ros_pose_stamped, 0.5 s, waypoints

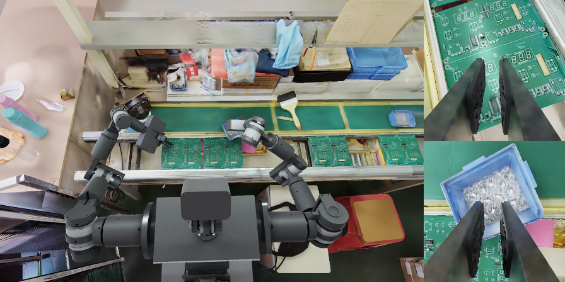R 476 -162 207, 34 14 -93, 0 -99 -15, 12. L 404 179 172, -17 -59 -79, -94 32 -4, 10. Camera -28 -3 1302, 37 -3 -93, -2 -100 2
right_pose: {position: {x: 0.4756, y: -0.1620, z: 0.2072}, orientation: {x: -0.982, y: 0.014, z: -0.174, w: 0.076}}
right_gripper: {position: 0.0120}
left_pose: {position: {x: 0.4041, y: 0.1791, z: 0.1723}, orientation: {x: 0.545, y: -0.774, z: 0.202, w: 0.250}}
left_gripper: {position: 0.0105}

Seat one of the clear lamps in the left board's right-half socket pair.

right_pose: {position: {x: 0.5045, y: -0.1623, z: 0.1534}, orientation: {x: -0.951, y: 0.237, z: -0.193, w: -0.048}}
right_gripper: {position: 0.0124}
left_pose: {position: {x: 0.4041, y: 0.1790, z: 0.1722}, orientation: {x: 0.545, y: -0.774, z: 0.202, w: 0.250}}
left_gripper: {position: 0.0100}
